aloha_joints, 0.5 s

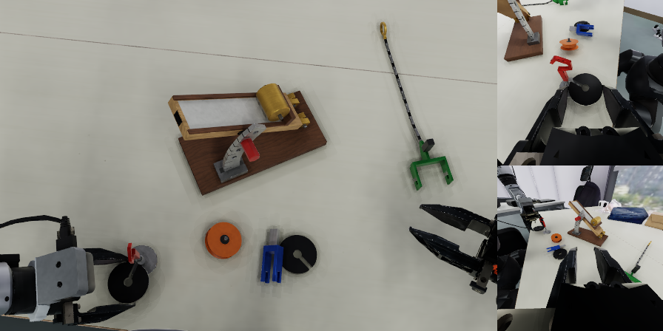R joints -22 -87 64 14 87 -48 66, 229 -194 112, 39 91 -17, 92 -39 0, 24. L joints -67 94 -133 -15 -37 -44 -7, 136 137 31, 25 -78 -57, -96 -29 -3, 49. Camera 59 -22 681, 35 4 -94, 12 -99 0
[-1.165, 1.634, -2.327, -0.263, -0.643, -0.776, -0.117, 0.61, -0.386, -1.515, 1.116, 0.241, 1.517, -0.836, 1.158, 0.31]

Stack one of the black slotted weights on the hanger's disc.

[-1.074, 1.648, -2.238, -0.251, -0.661, -0.770, -0.159, 0.48, -0.386, -1.515, 1.116, 0.241, 1.517, -0.836, 1.158, 0.32]
